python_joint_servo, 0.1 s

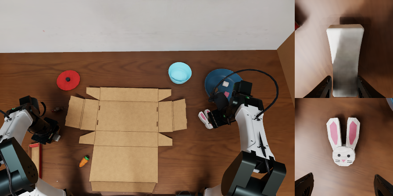R joints -18 100 75 -57 -6 -37, 331 -346 102, 16 5 -99, 32 -95 0, 66. L joints 22 108 69 -56 2 -46, 282 370 31, -8 -5 -100, 93 -37 -6, 27. Camera 78 -32 896, 41 -2 -91, -2 -100 1
right.servo_j([-0.317, 1.746, 1.301, -0.991, -0.103, -0.644])
right.gripper.move(0.066)
left.servo_j([0.390, 1.890, 1.196, -0.979, 0.029, -0.794])
left.gripper.move(0.027)

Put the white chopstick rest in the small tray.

right.gripper.move(0.067)
left.servo_j([0.483, 1.813, 1.277, -1.109, -0.017, -0.429])
left.gripper.move(0.000)
